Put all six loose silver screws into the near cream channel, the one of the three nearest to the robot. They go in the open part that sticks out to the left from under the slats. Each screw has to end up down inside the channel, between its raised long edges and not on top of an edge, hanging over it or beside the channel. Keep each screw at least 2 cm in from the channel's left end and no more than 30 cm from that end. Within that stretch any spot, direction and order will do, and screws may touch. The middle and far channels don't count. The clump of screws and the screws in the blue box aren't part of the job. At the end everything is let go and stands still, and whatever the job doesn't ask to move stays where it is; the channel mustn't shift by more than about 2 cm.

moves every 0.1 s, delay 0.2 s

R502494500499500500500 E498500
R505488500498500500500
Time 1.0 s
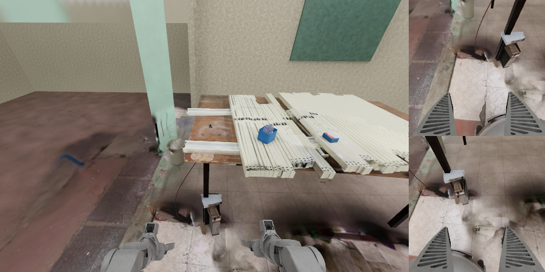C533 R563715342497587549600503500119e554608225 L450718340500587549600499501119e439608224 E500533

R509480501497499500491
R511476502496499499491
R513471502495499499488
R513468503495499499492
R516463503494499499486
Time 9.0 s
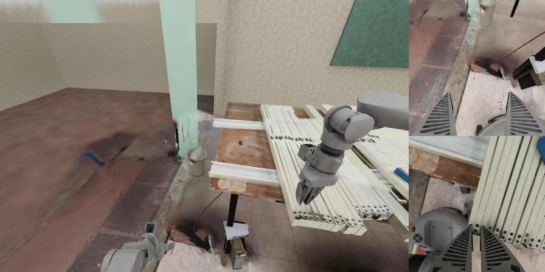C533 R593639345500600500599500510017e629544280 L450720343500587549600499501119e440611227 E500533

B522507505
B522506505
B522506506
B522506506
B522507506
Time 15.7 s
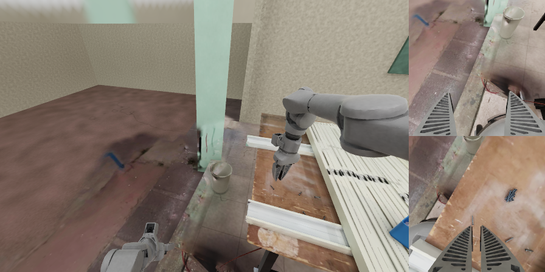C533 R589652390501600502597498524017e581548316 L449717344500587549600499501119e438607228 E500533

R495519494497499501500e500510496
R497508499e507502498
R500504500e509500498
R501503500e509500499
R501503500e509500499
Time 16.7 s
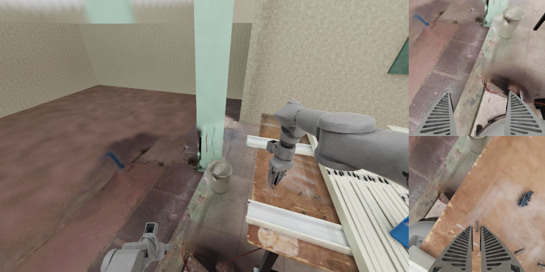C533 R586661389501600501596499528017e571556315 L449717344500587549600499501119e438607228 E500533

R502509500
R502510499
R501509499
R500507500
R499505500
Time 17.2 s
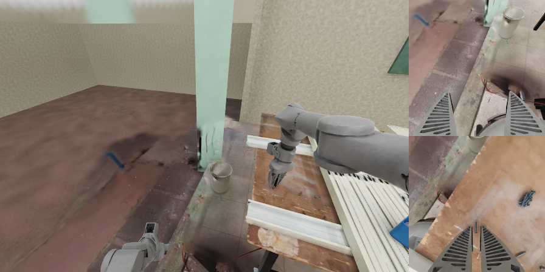C533 R587664388501600502596499528017e571558315 L449717344500587549600499501119e438607228 E500533

R500504500498500500494
R500503500498500500494
R500503500
R500503501
R500503500
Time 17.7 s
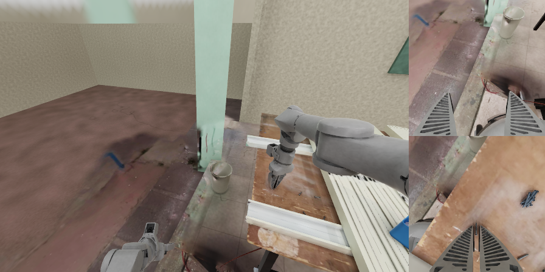C533 R587666388501600502596499528011e570559314 L449717344500587549600499501119e438607228 E500533

R500503500
R500503500498500500490
R500503500498500500490
R502502500
R502502500
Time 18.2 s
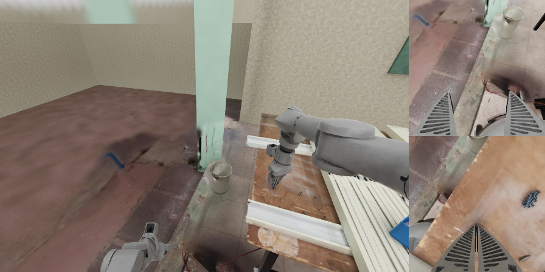C533 R586666389500600503596499528003e570559314 L449717344500587549600499501119e438607228 E500533

R502502500
R502497500
R502493500
R499480500e495491505
R498468502e498485506
R498468503
R497472503
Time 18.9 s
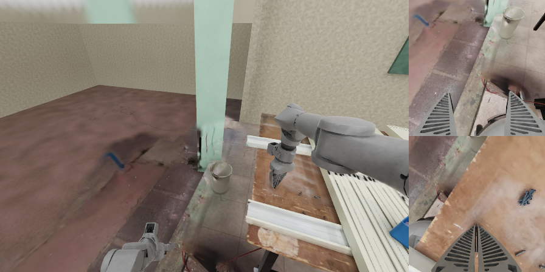C533 R587662388501600501596499528003e570557315 L449717344500587549600499501119e438607228 E500533

R497484502
R500493501e522495499
R501497500e515499499
R504496499e502502500
R502505492e496503500
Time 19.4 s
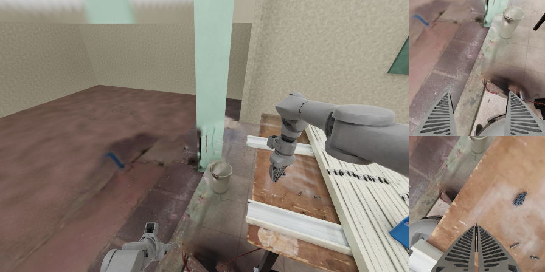C533 R586653390501600501596499529003e576552316 L449717344500587549600499501119e438607228 E500533

R499503495e494500501
R499501498e494499502
R499501498e494498502
R499501498e494498502
R499500498e494498502
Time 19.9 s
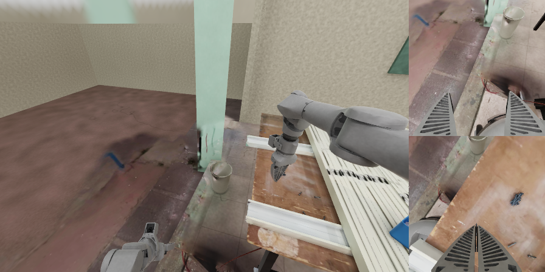C533 R587653389501600501596499528003e578553315 L449717344500587549600499501119e438607228 E500533

R499500498e494498502
R499500498e494498502
R499500498e494498502
R499500498e494498502
Re494498502
Re494498502
R497499493
R496497488500501500498
R497493475501503499498e559482485
R495493461500505499498e568489474
R491495442499507499498e577494461
R488496428499508499498e580495451
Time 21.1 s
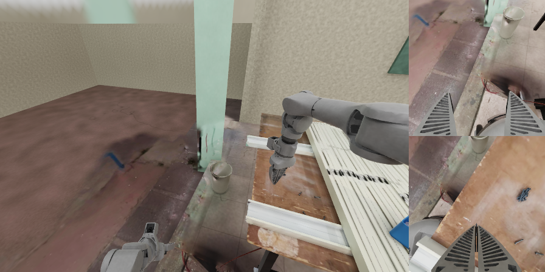C533 R583654384500600501596500527003e589550313 L449717344500587549600499501119e438607228 E500533

R487495421499509499498e577492446
R488495415498510499498e570489444
R490496419497510499498e556488449
R492498436498508500498e539490460
R495505469501505500498
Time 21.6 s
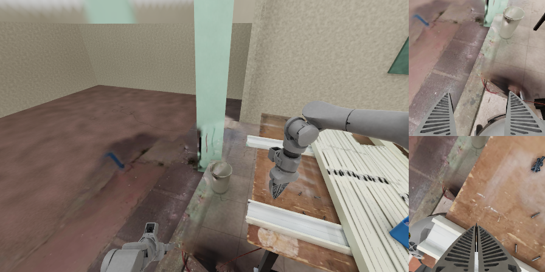C533 R577654361500600501598500519003e612548299 L449717344500587549600499501119e438607228 E500533

R497512486501504500498
R499517490
R501518494500502500498
R500513497e500495502
R500510497e500491504
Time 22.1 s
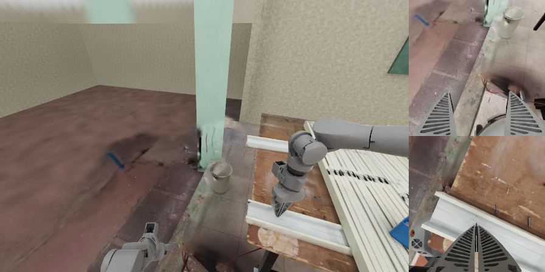C533 R575658347500600500599500512003e621547289 L449717344500587549600499501119e438607228 E500533

R498498509502500500514
R498497508501500500513
R500499503500500500510
hold
hold
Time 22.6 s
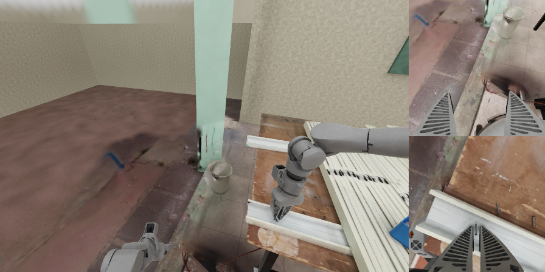C533 R575661346500600500599500511014e621545289 L449717344500587549600499501119e438607228 E500533

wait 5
R500494500500501500500
R500487500
R508476509501504499500
R514468516501506499500
R525478528501507499506e498482508
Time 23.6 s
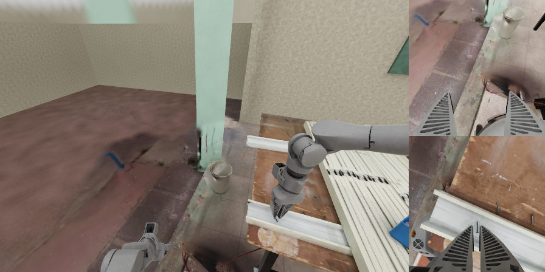C533 R575658346500600499600500509014e622544290 L449717344500587549600499501119e438607228 E500533

R531491536501507500506e492487514
R524505534502506500505
R518518523501505499500
R509525508500504499500
R503524502500503499500
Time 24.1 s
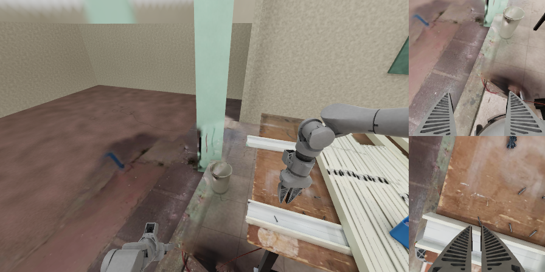C533 R585653359499600501600501497019e620539293 L449717344500587549600499501119e438607228 E500533

R500517501
R501511501
R501506501
R501503501
R500502501
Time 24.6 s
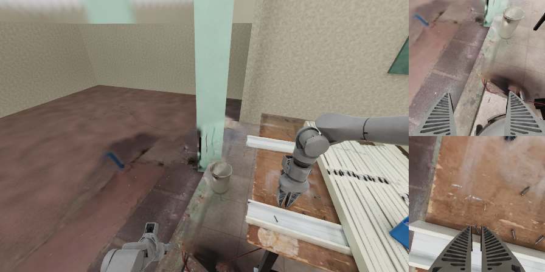C533 R587661360500600500600500494020e618543295 L449717344500587549600499501119e438607228 E500533

R500502502
R501502501
R501501501
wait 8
R500505500500504500500
R500509499499507500500
R499510497499506501500
R500509497499503500500
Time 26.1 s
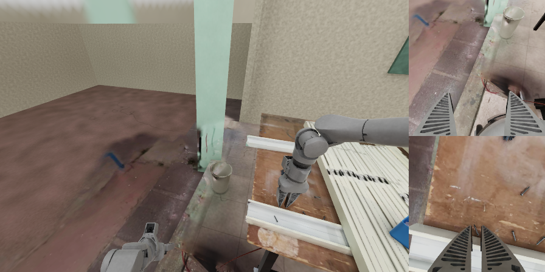C533 R587662360500600501600500491020e618544295 L449717344500587549600499501119e438607228 E500533

R499507497
R499506497
R499505497
R499504498
R499504498e500495502
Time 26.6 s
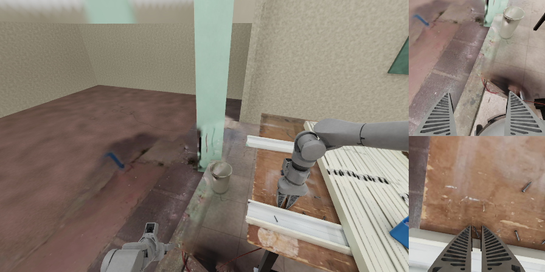C533 R587665360500600500599500487020e617545295 L449717344500587549600499501119e438607228 E500533

R500504498e500495502
R500500500 B500500500
R500500500
R500496499
R500496499
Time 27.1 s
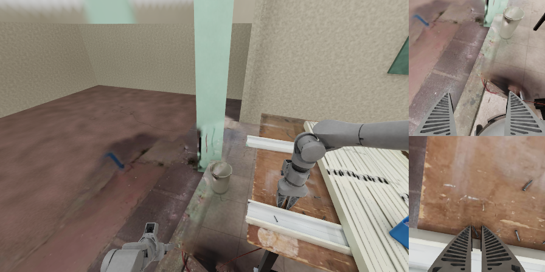C532 R587666360501600500599499487020e617544295 L449717344500587549600499501119e438607228 E500533

R501497500
hold
R499501498
R498502498
R499502498500500500495
R499503499500500500495
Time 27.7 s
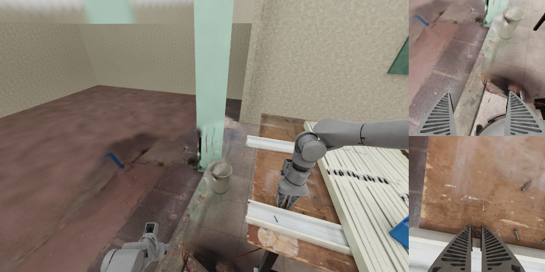C532 R587665360500600500599500487020e617544295 L449717344500587549600499501119e438607228 E500533

R501503499499500500494
R502502499499500500495
R499502498499500500495
R498502498500500500495
R499502498500500500495
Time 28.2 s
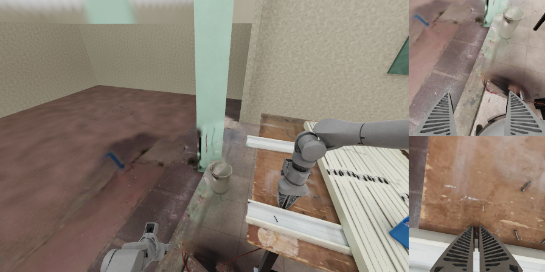C532 R587665360500600500599500486008e617544295 L449717344500587549600499501119e438607228 E500533

R501502498
R502502499
R501502499
R501498499499500500507
R501493499
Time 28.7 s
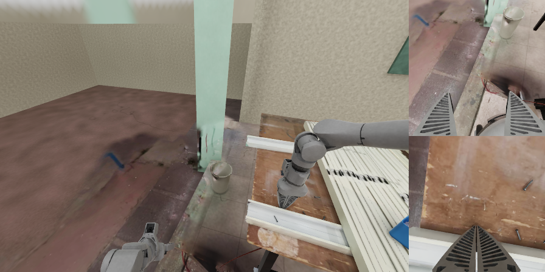C532 R586665360500600500599500486000e618543295 L449717344500587549600499501119e438607228 E500533

R501480500
R500470500
R500470501
R500475501e505481498
R501487501e503486500
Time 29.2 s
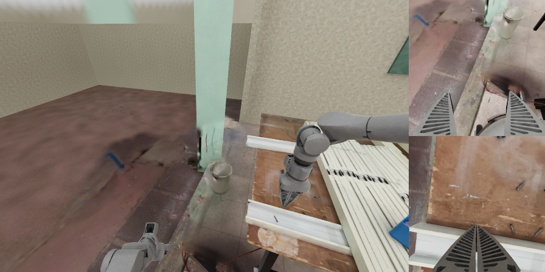C532 R587657359500600499599500486000e619540294 L449717344500587549600499501119e438607228 E500533

R498492506
R497498502
R498499500
hold
hold
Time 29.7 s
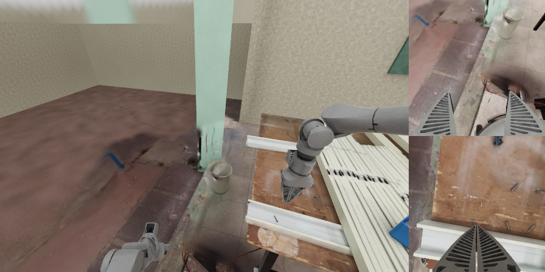C532 R587652359500600499599500487000e620536294 L449717344500587549600499501119e438607228 E500533

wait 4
R498504501501501500514
R497508501501502500508
R497515500500504500514
R497520498499505500510
R497519497499505500514
R499517498499504500509e497500504
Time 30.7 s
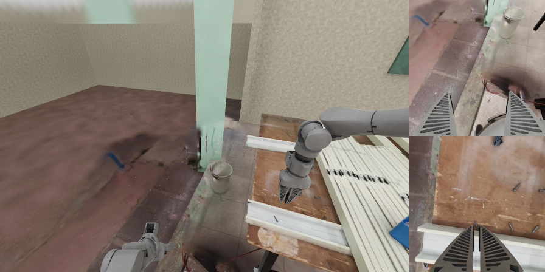C532 R586655360500600501598500482015e619537294 L449717344500587549600499501119e438607228 E500533

R500513498499503500505e497498504
R498505504
R499502503
R500502501
R500502500
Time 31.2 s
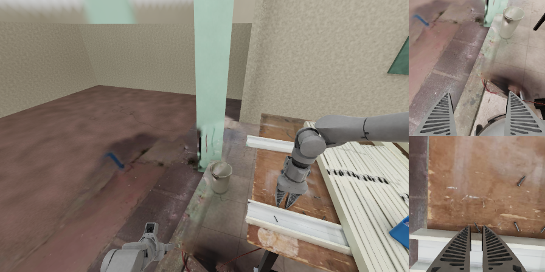C532 R585661359500600500597500477025e618538295 L449717344500587549600499501119e438607228 E500533

R500502500
R500502499
R500502499
R500502499
R500502499
R500502499
R500502499
R501502499
R501502499
R501502500
R501506498
R500511496
R501512496
R501511497
R501509499
